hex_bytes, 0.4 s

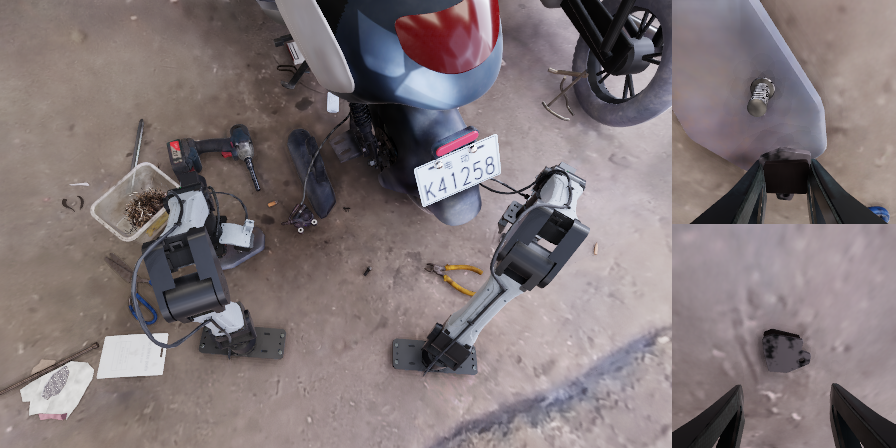R 495 904 439, -1 100 -2, 80 0 -60, 56. L -279 898 385, 0 100 -2, 3 -2 -100, 28. Camera 952, 2 89 46, 100 -2 0

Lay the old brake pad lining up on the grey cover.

81580B9618128097EC6EA7F87EF8D7800800800C52
